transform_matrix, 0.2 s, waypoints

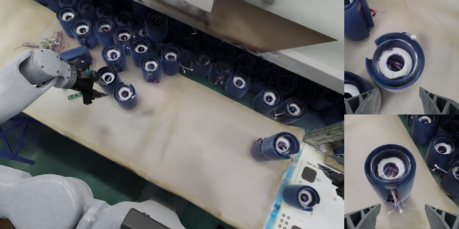R 390 -355 305, 26 56 -79, 91 -42 0, 40. L 314 376 175, 29 -40 -87, -81 -58 0, 39. Camera 153 19 1008, 22 11 -97, 45 -89 0
right matrix: 0.333 0.907 0.258 0.390 0.716 -0.421 0.557 -0.355 0.614 0.000 -0.790 0.305; gripper: 0.040
left matrix: 0.507 -0.813 0.288 0.314 -0.707 -0.583 -0.400 0.376 0.493 -0.001 -0.870 0.175; gripper: 0.039

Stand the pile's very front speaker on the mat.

right matrix: 0.334 0.906 0.259 0.390 0.715 -0.422 0.557 -0.355 0.615 -0.001 -0.789 0.305
left matrix: 0.493 -0.818 0.294 0.318 -0.711 -0.574 -0.406 0.364 0.502 -0.009 -0.865 0.176; gripper: 0.040
